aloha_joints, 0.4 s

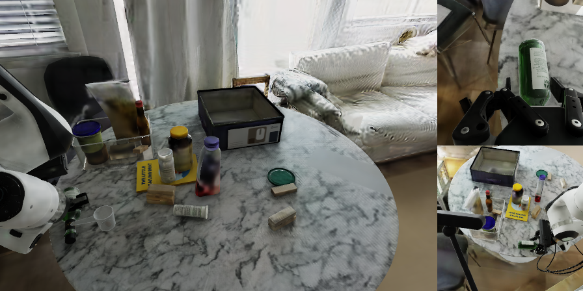R joints 25 6 -24 -160 107 143 18, 378 78 34, 36 55 -75, 86 -50 4, 64. Camera 224 -512 566, 67 47 -57, 58 -82 1
[0.442, 0.111, -0.427, -2.787, 1.865, 2.500, 0.307, 0.72]

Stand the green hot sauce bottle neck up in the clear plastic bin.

[0.429, 0.149, -0.427, -2.767, 1.892, 2.483, 0.267, 0.72]
